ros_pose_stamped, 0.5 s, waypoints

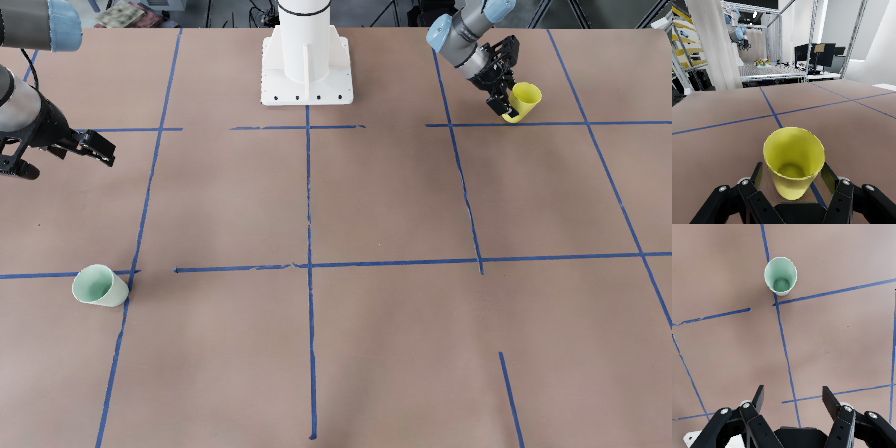R 445 -412 217, -17 1 -99, -20 -98 2, 88. L 173 578 47, 30 81 -50, 94 -35 0, 88. Camera 864 6 806, -41 6 -91, 6 100 4
right_pose: {position: {x: 0.4446, y: -0.4123, z: 0.2172}, orientation: {x: 0.991, y: -0.103, z: -0.085, w: 0.004}}
right_gripper: {position: 0.0876}
left_pose: {position: {x: 0.1733, y: 0.5779, z: 0.0471}, orientation: {x: -0.712, y: -0.495, z: -0.409, w: 0.286}}
left_gripper: {position: 0.0879}

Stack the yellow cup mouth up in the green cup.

right_pose: {position: {x: 0.4441, y: -0.4120, z: 0.2174}, orientation: {x: 0.991, y: -0.103, z: -0.085, w: 0.003}}
left_pose: {position: {x: 0.1734, y: 0.5799, z: 0.0471}, orientation: {x: -0.711, y: -0.495, z: -0.410, w: 0.287}}
left_gripper: {position: 0.0400}
